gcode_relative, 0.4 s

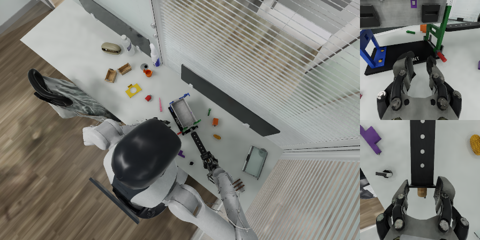R 259 -261 85, 25 52 -82, 92 -40 2, 56. L 276 112 69, 76 -65 0, -65 -76 2, 25. Camera 139 -96 1312, 17 13 -98, 63 -77 1

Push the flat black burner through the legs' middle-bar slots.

T1 G91 G1 X3.7 Y8.7 Z-0.2 A0.0 B0.0 C0.0 S15.5
T2 G91 G1 X0.0 Y0.0 Z0.0 A0.0 B0.0 C0.0 S24.5
